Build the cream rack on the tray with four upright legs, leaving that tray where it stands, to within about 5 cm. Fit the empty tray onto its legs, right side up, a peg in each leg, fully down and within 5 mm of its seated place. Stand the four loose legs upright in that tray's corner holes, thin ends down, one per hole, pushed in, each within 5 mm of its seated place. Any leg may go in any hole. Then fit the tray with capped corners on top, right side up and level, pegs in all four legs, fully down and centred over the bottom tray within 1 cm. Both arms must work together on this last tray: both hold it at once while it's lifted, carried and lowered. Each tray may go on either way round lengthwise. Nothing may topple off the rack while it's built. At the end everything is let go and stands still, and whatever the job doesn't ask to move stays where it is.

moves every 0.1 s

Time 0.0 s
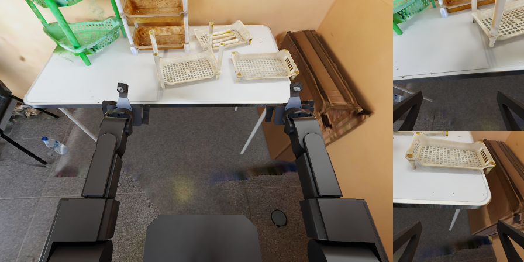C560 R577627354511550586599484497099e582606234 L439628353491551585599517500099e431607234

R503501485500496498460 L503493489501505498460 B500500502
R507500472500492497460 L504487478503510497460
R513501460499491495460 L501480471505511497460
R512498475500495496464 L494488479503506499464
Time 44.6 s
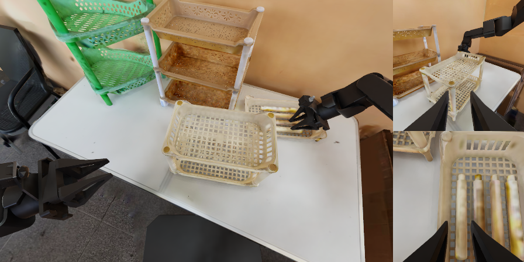C560 R588634337443582505507499600030e627559274 L462581281590504543543500410028e392569192

R506508504499501499500e497493510
R506508503e497492511
R506505501
R504503500
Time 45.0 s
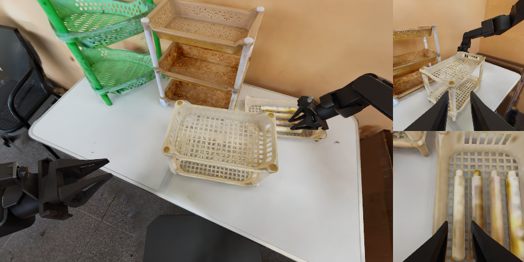C560 R589637338444583504507500600030e626557277 L462581281590504543543500410028e392569192

R503502500
R503502500
R503501500
R503501500
R502501500
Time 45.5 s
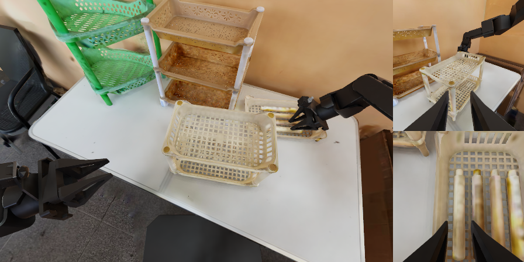C560 R589637338444583504508500600030e626557277 L462581281590504543543500410028e392569192

R502501500
hold
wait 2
R498507500499500500500
R496512500499500501500
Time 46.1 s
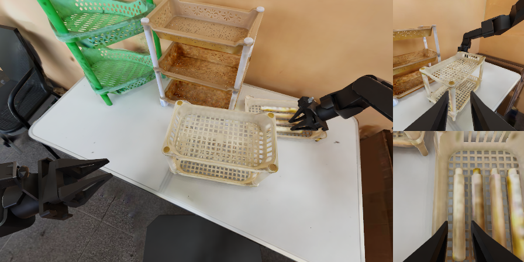C560 R589638338443582504509500600030e625557277 L462581281590504543543500410028e392569192

R494514501
R495510501499500501500
R499508500
R502508500
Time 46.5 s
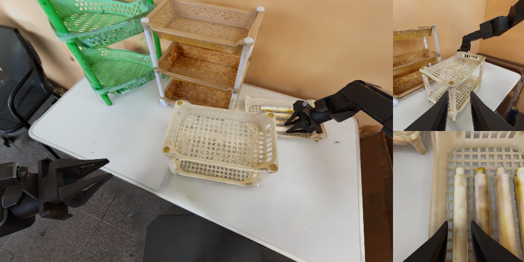C560 R588642338442581504509502600030e623559279 L462581281590504543543500410028e392569192

R501507501
R500508501
R499508501
R500505501
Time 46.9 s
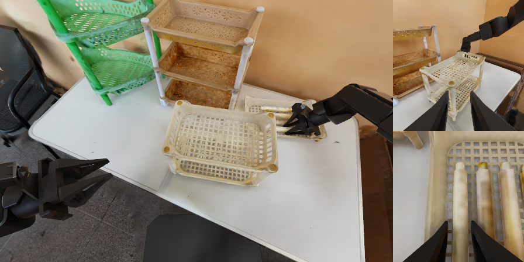C560 R588645338442581504509502600030e621560280 L462581281590504543543500410028e392569192

R500502501
hold
hold
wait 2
R500500501500500500470
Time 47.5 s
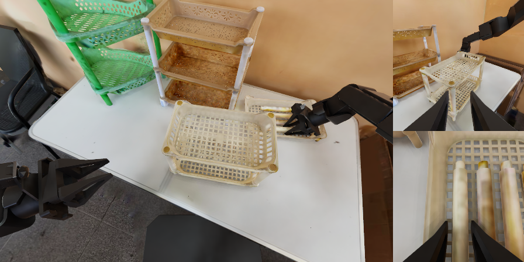C560 R588646338442582504509502600024e621560281 L462581281590504543543500410028e392569192

R500499501500500500470
R500500500500500500483
R500500500500500500484
R500500500500500500484
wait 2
R501476501502497499490
R503453502504495499490
